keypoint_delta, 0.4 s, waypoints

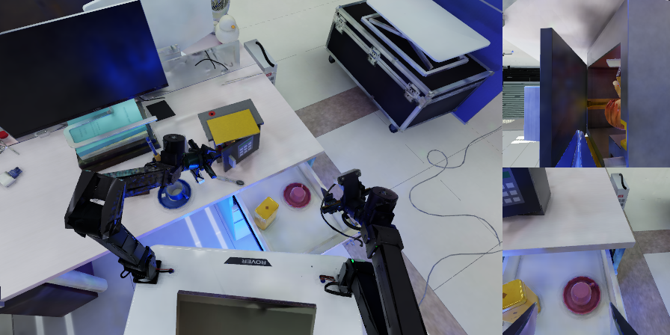R 266 732 352, -34 50 80, 92 1 39, 55. L -91 758 491, 76 43 49, -54 0 84, 0. Camera 873, 2 87 50, 100 -2 0

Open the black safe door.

R500500500504500502496500498 L502498501497498505502498497
